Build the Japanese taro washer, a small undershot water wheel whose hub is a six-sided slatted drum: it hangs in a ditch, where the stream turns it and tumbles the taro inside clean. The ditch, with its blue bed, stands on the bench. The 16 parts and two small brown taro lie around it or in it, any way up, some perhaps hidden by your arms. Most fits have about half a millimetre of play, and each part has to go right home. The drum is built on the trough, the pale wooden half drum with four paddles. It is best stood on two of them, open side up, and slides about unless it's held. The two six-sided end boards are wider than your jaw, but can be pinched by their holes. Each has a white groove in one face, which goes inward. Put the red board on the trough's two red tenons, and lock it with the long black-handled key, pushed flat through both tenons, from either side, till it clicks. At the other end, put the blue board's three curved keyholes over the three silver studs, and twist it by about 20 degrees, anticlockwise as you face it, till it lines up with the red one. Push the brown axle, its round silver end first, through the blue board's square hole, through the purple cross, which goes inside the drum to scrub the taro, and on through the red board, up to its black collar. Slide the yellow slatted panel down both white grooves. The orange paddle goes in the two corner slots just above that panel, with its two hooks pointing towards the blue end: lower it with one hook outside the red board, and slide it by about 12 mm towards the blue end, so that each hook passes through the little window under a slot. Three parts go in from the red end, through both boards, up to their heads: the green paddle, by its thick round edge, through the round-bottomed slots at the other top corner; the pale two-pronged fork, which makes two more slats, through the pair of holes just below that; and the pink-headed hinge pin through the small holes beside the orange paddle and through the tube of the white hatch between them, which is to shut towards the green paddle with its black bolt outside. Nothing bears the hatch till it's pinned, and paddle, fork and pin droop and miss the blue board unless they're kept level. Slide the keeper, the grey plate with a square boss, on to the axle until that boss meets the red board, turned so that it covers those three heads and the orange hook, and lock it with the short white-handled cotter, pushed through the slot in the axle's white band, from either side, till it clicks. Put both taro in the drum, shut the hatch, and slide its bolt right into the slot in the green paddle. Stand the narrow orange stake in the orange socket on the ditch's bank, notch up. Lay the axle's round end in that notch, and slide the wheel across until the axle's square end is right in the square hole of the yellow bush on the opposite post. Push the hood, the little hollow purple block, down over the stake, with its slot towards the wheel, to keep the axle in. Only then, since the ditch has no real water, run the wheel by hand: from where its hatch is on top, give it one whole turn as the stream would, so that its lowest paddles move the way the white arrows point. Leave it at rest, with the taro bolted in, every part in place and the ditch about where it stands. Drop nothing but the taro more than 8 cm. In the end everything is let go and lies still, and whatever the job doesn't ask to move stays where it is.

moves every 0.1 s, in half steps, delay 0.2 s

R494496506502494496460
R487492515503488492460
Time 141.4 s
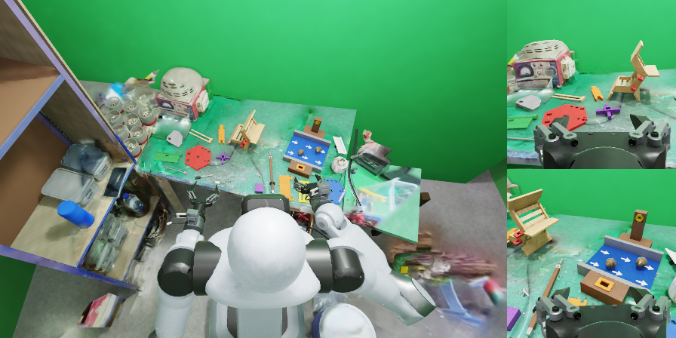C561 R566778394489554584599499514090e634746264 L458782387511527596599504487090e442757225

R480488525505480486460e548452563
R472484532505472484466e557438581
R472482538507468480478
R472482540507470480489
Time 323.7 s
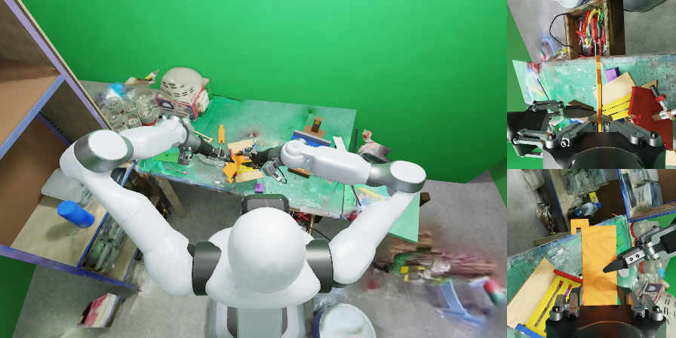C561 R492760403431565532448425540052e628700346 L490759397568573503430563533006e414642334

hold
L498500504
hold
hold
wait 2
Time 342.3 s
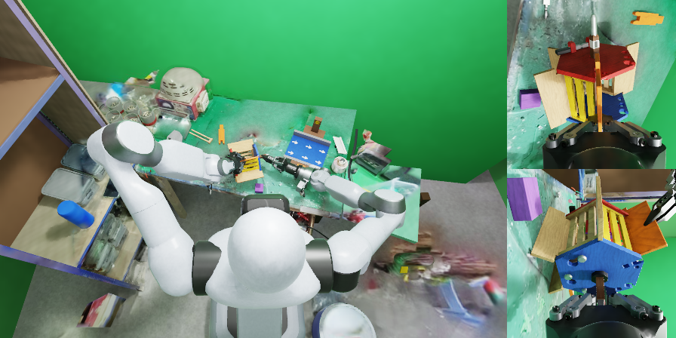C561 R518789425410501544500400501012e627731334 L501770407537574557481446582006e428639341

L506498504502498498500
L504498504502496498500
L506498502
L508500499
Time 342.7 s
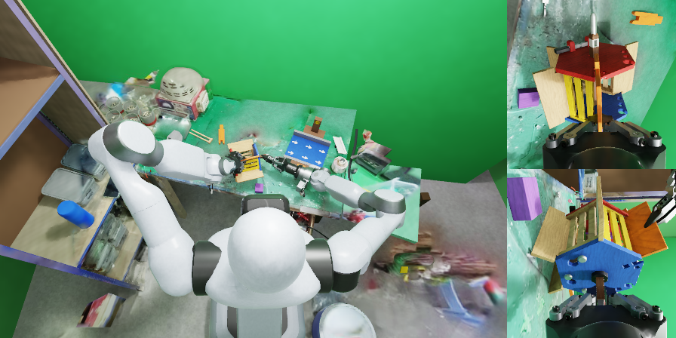C561 R518789425410501544500400501012e627731334 L502770408536573558479446581006e429639342

L510500499
L510500499
L510500499500504500500
L510500499
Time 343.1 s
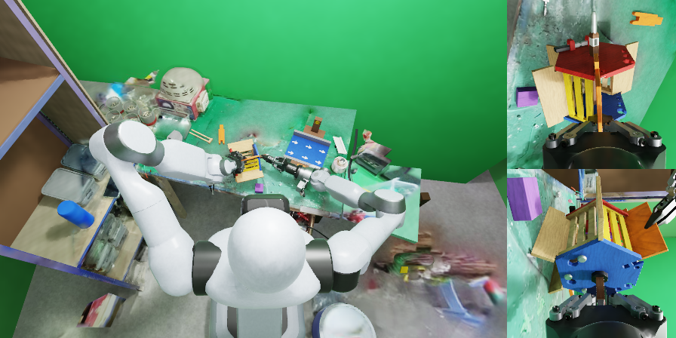C561 R518789425410501544500400501012e627731334 L502770408535573558478446581006e429640342

L508500499
L508500499
L508500499
L508498497
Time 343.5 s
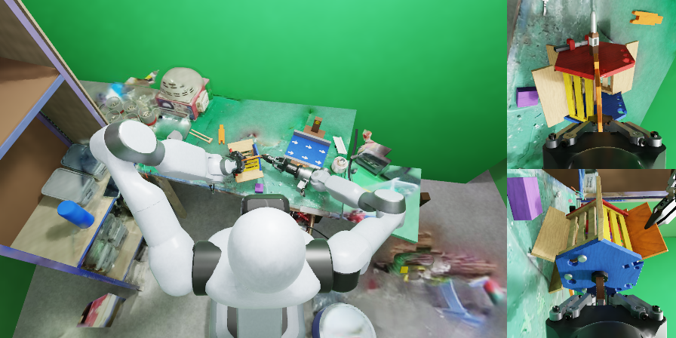C561 R518789425410501544500400501012e627731334 L503770409536573558479446581006e429640342

L506498498
L506498498
L506498498
L506498500
L504498500
L504498500
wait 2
L498500498
L494498496500504498500
L490498495500506498500
L486500497500504498500
L486502499
L486504501
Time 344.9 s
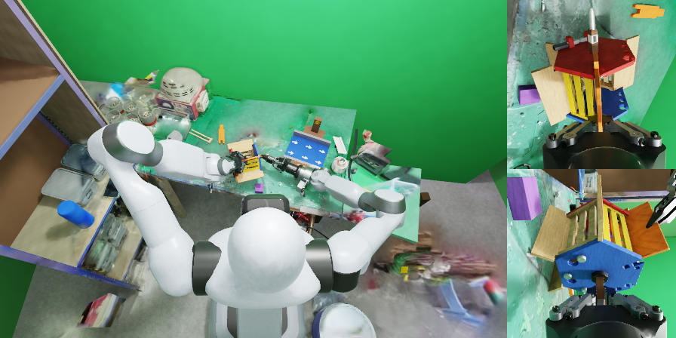C561 R518789425410501544500400501012e627731334 L503770408540572556482446582007e428640342

L488504501
L488504501
L488504501
L488504501
L490502503
L492502503
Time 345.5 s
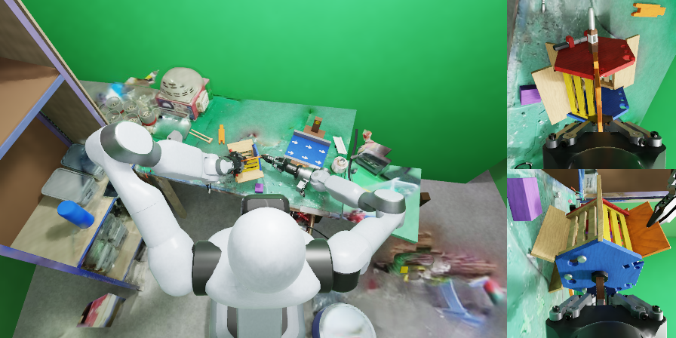C561 R518789425410501544500400501012e627731334 L503770407540572556482446582007e427640341

L494502502
L494502502
L496502502
hold
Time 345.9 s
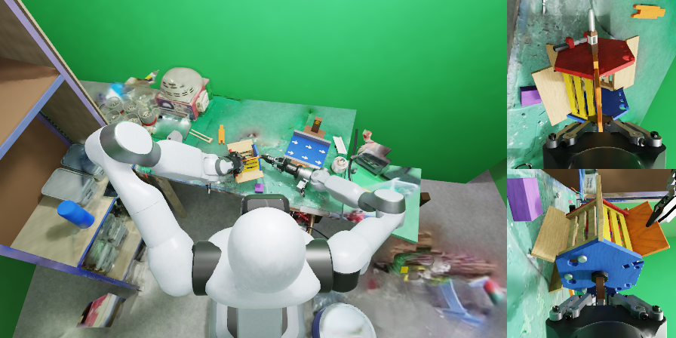C561 R518789425410501544500400501012e627731334 L502770407540573556482446582007e427640341

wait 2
L498500500502498500500
L498500502502496500500
L500500498502496498500
L502500498504496498500
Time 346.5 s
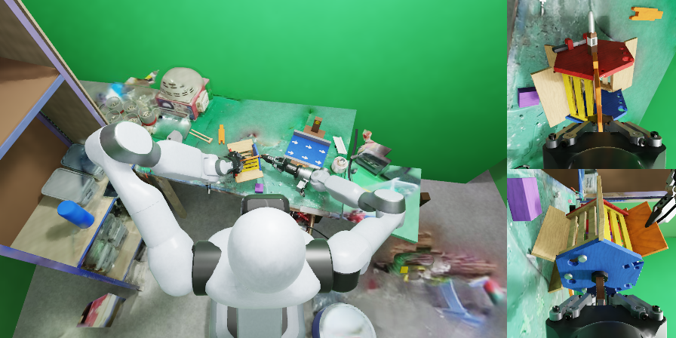C561 R518789425410501544500400501012e627731334 L501770408539572557480446582007e427640341

L504500500
L508500499500496500500
L508498499500500500500
L508498497
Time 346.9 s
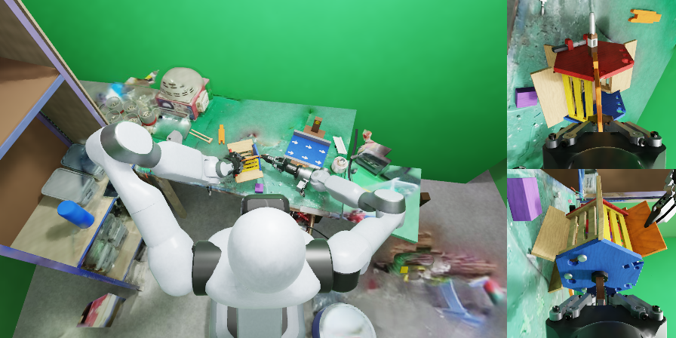C561 R518789425410501544500400501012e627731334 L501770408538571559478445580007e427640342

L506500498500504502500
hold
L504500498500504502500
hold
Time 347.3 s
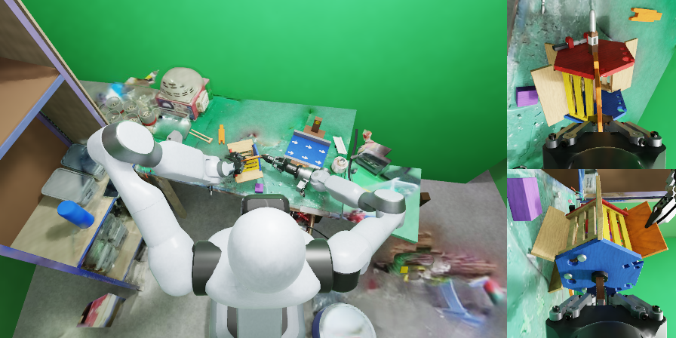C561 R518789425410501544500400501012e627731334 L502770408538571559479445581007e428640342

L504500498500504502500
L504500498500506502500
L506500500500502500500
L506498502
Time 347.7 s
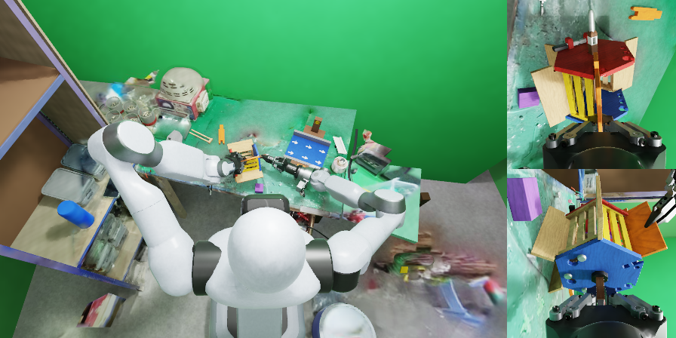C561 R518789425410501544500400501012e627731334 L503770408539572557483445581007e428640342

L508498503502496498500
L510498503
L508498499
L506498500
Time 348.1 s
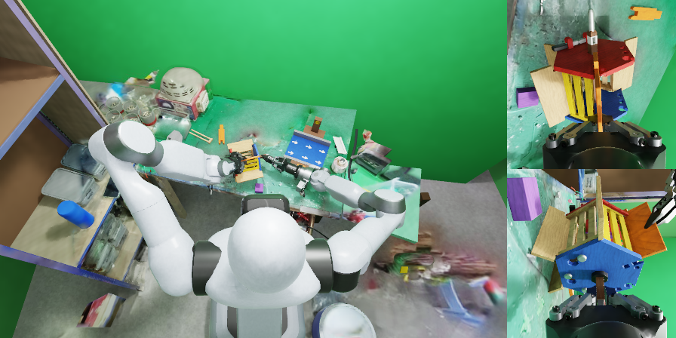C561 R518789425410501544500400501012e627731334 L503770408538572558481444581007e428640342

L506498500
L506498500
L506498500
L506498500
L506496498
L504498498
L504498500
L504498500
L504498498
hold
L498498498500502498500
L492498497500502496500
L488498497500502496500
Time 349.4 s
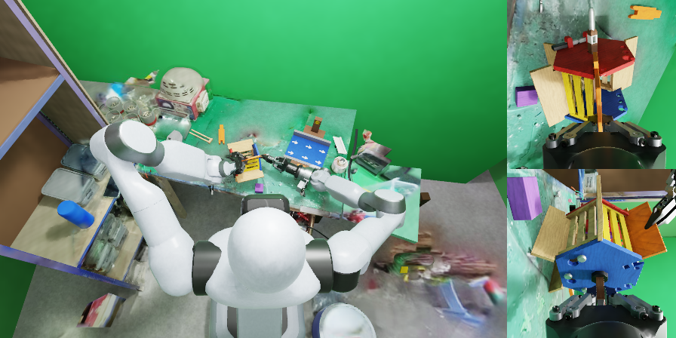C561 R518789425410501544500400501012e627731334 L504770408539571559481444581007e428640342

L484500497500502498500
L486502499
L488504501
L490504501
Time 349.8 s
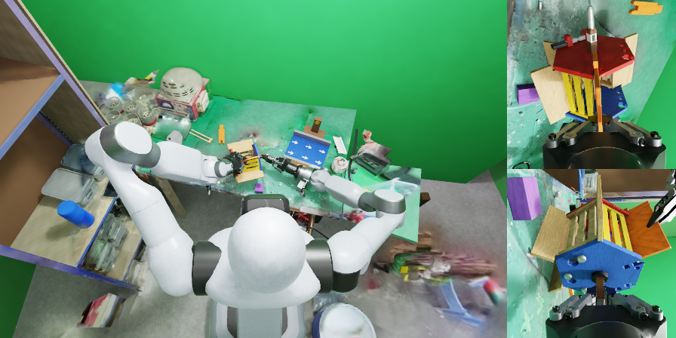C561 R518789425410501544500400501012e627731334 L503769408542570558481444581007e426641341

L490504501
L490504501
L492502501
L494502500
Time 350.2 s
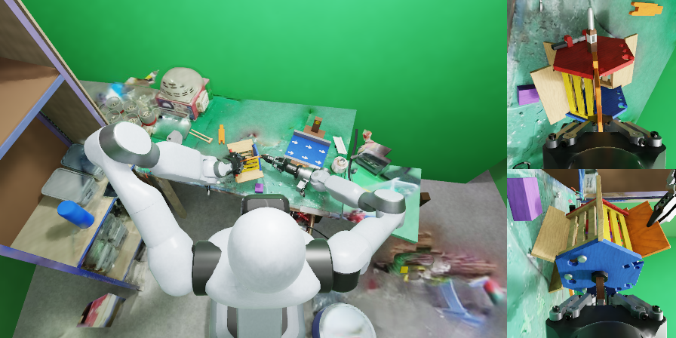C561 R518789425410501544500400501012e627731334 L503770407542570558481445581007e426641341

L496502500
hold
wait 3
L500500500498502498490
L500502500
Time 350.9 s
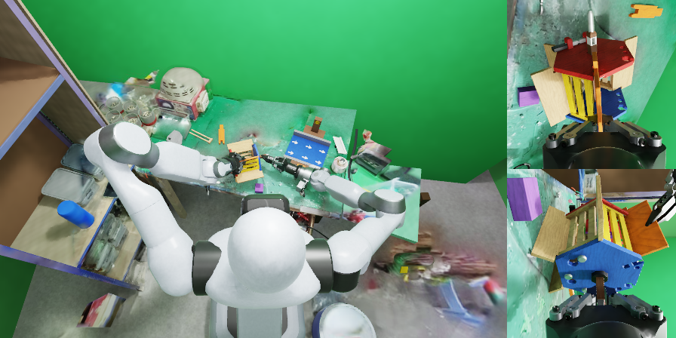C561 R518789425410501544500400501012e627731334 L502770407541570558481445581007e426641341

L498500504
L498502504
L498502502498502500494
hold
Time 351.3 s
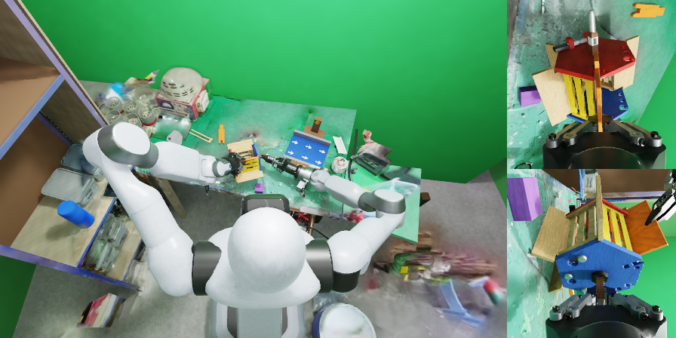C561 R518789425410501544500400501012e627731334 L502770407542571557481445582006e425641341

hold
hold
hold
hold
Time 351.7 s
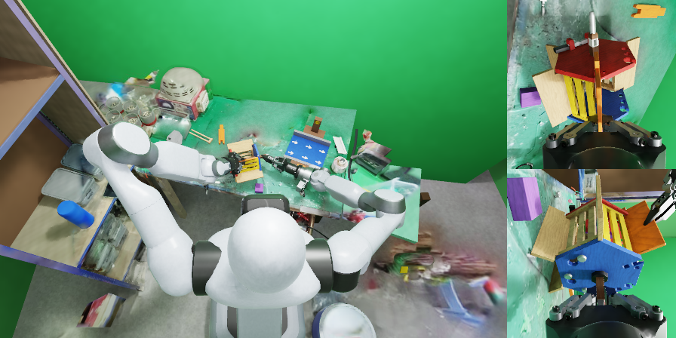C561 R518789425410501544500400501012e627731334 L501770407542571556482446582006e425641341

hold
hold
L502500502498500498494
hold
hold
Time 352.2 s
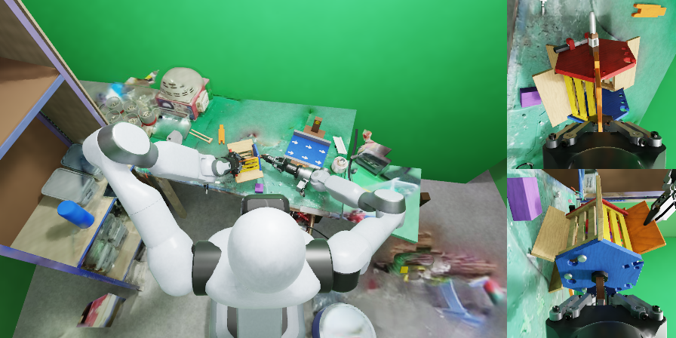C561 R518789425410501544500400501012e627731334 L502770407543571555482447583006e425641341

L502500502498500498494
L504500502
L506500502
L506500502
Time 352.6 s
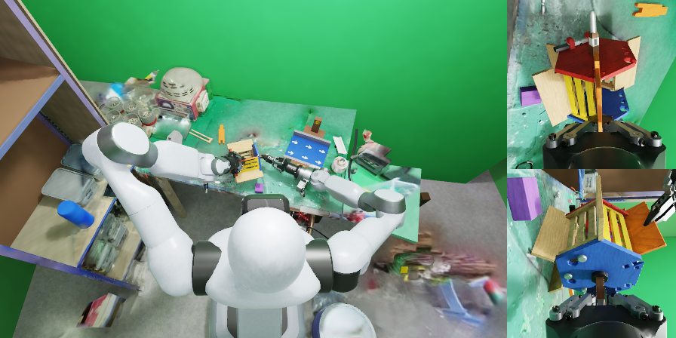C561 R518789425410501544500400501012e627731334 L502770408543571555482447583006e425641341

L508500501
L508500501
L508500501
L508500501
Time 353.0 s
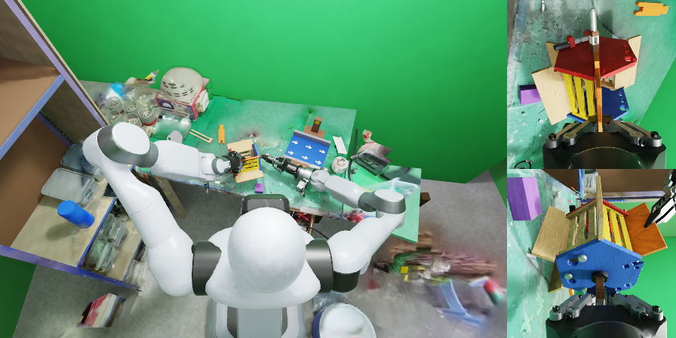C561 R518789425410501544500400501012e627731334 L502770408543571555481448583006e425641341

L508500501
L508500499
L506500500
L504500500
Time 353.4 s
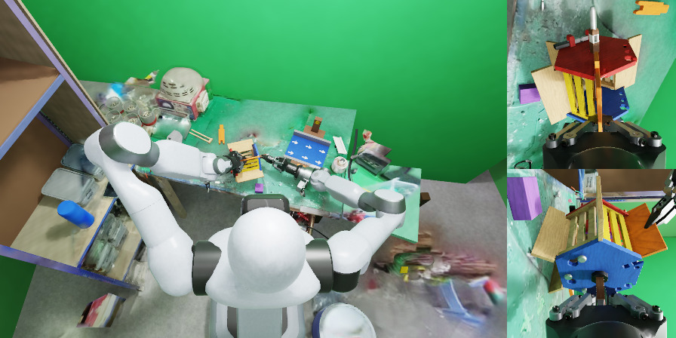C561 R518789425410501544500400501012e627731334 L503770408543572555481448583006e426641342

L504498500
L504498500
L504500500
L504500500
L504498500
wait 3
L498498498
L494498496500500498495
L494498496
L490500497
L494500498
L498502500
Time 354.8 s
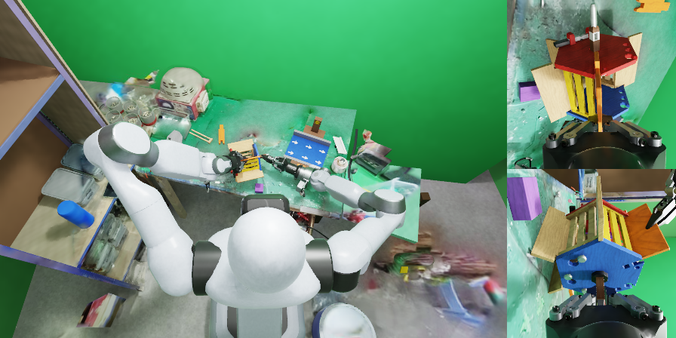C561 R518789425410501544500400501012e627731334 L504770408544571555481448583006e425641341

L500502500
L502502502
hold
hold
hold
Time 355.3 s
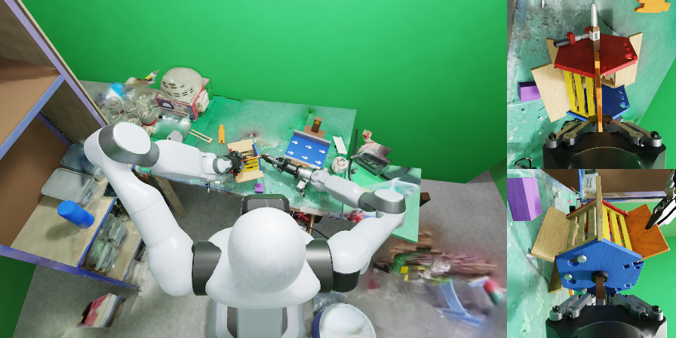C561 R518789425410501544500400501012e627731334 L504770408544571555481448583006e426641342

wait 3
L502500500500500498508
L506500502
L508500501
L510500503
L508500501
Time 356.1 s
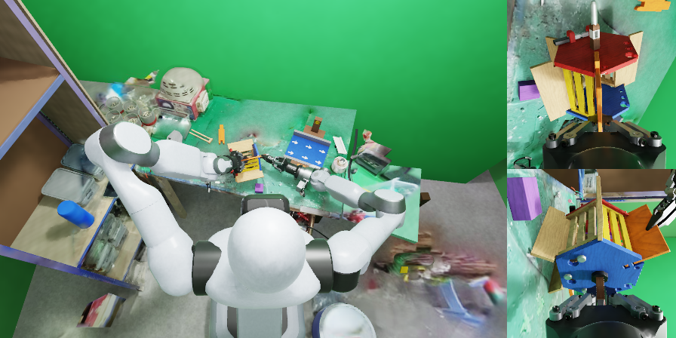C561 R518789425410501544500400501012e627731334 L505770408544571555480448583006e426642342

hold
hold
hold
hold
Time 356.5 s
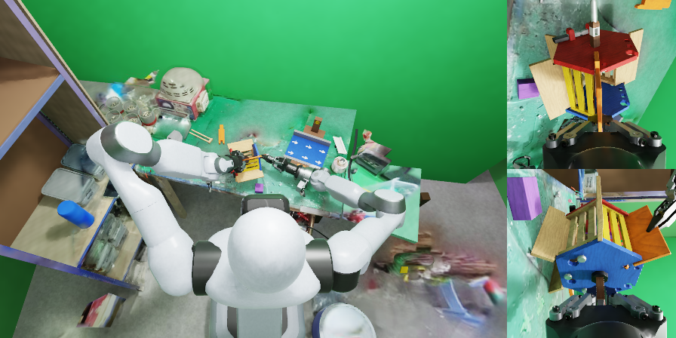C561 R518789425410501544500400501012e627731334 L505770409544571555480448583006e426642342

hold
L500500500500500500514
L500500500500500500508
L496504498
L494506496
L494506496
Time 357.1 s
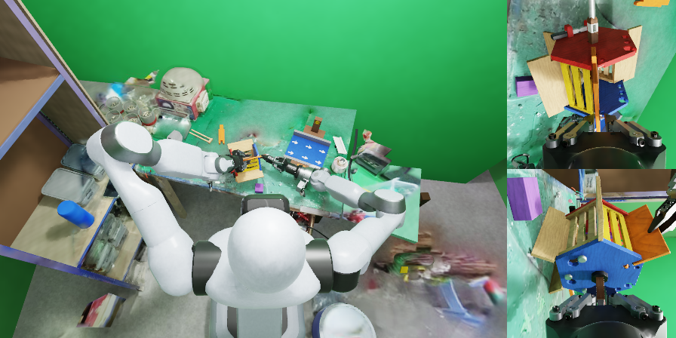C561 R518789425410501544500400501012e627731334 L506769409545570555480448583015e426642342

L496504498
L491490489
L485478481
L476464471
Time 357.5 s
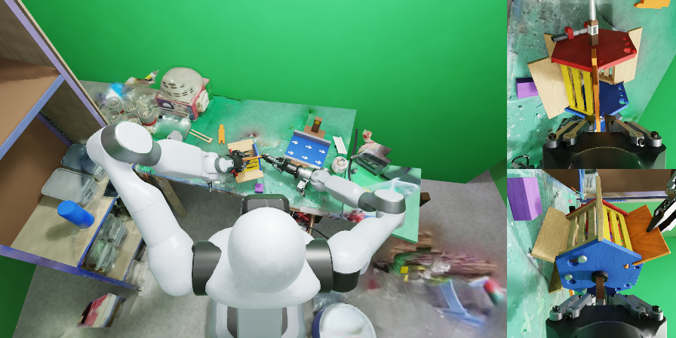C561 R518789425410501544500400501012e627731334 L505769409544571555480448583015e425640341

L470458468498502500500
L465466482496504506512
L460476503497506514512
L449476521495510520509
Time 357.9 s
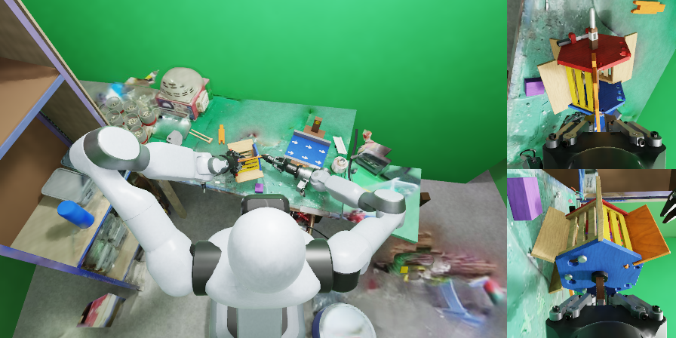C561 R518789425410501544500400501012e627731334 L500762403544573553483449584018e422635333

L438474532494512526500
L452478533497506520500
L452480531497506520500
L440486526492510525500e519482491
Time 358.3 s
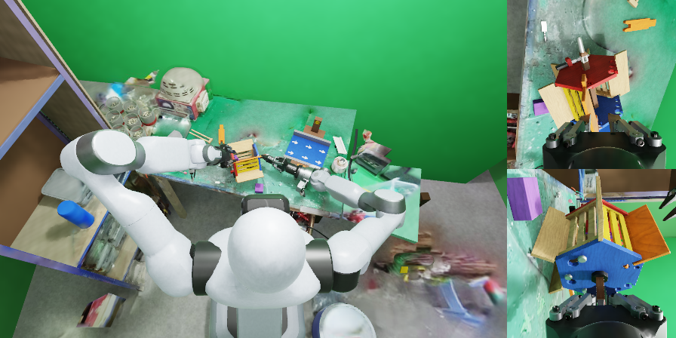C561 R518789425410501544500400501012e627731334 L490758407536581547496451587026e424629327

L448482531495508520500e516488493
L448492533495506522500
L440506530494506526500
L450506529495504522500
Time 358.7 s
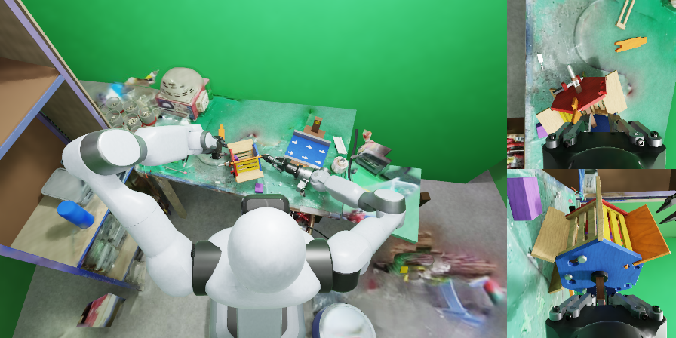C561 R518789425410501544500400501012e627731334 L480757411527587541508456589026e428626326

L449518525493502520500
L444528526494502524500
L444530526494502524500e514520535
L449536523493500522500e508528538
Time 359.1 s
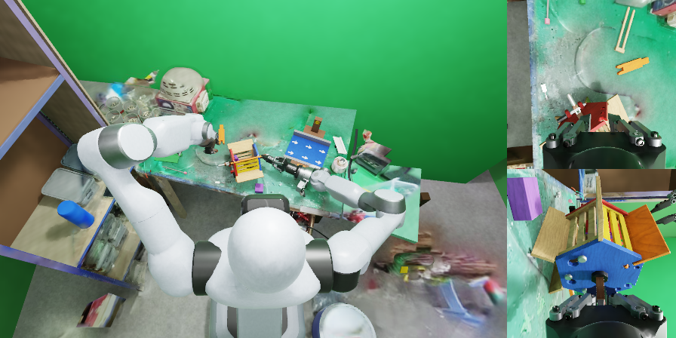C561 R518789425410501544500400501012e627731334 L468760417510593535519463591026e435626331

L453542525493498520500
L449548523494500524500
L467530516497500516500
L467532514495498514500e490534529
